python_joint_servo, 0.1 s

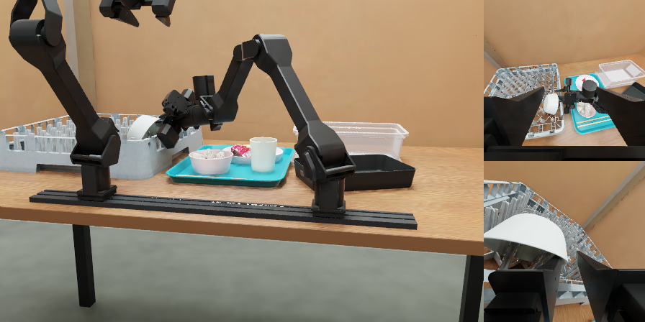R joints 47 131 79 41 -21 -42, 376 245 126, 36 92 -18, 78 -19 60, 22. L joints -10 55 87 -66 -1 0, 243 206 390, 82 -13 -56, -16 -99 -1, 85. Camera -877 -260 319, 95 20 -23, 21 -98 0
right.servo_j([0.814, 2.291, 1.378, 0.722, -0.375, -0.725])
right.gripper.move(0.022)
left.servo_j([-0.174, 0.961, 1.511, -1.144, -0.018, 0.002])
left.gripper.move(0.085)

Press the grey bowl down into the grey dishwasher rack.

right.servo_j([0.815, 2.291, 1.378, 0.719, -0.374, -0.725])
left.gripper.move(0.086)
